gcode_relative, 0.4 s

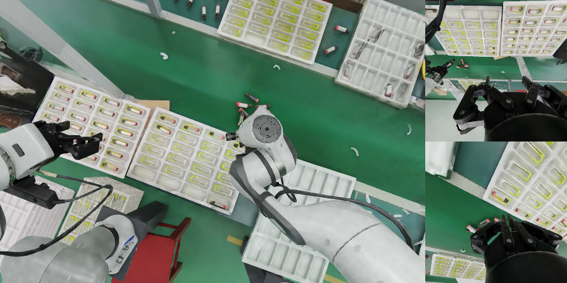R 538 31 100, 9 10 -99, -49 87 5, 11. L 350 417 398, 48 -1 -88, -1 100 -2, 88. Camera 367 76 930, 13 6 -99, 36 -93 -1

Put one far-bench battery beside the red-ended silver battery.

T1 G91 G1 X49.5 Y3.3 Z6.8 A-1.2 B-2.2 C-17.5 S31.7
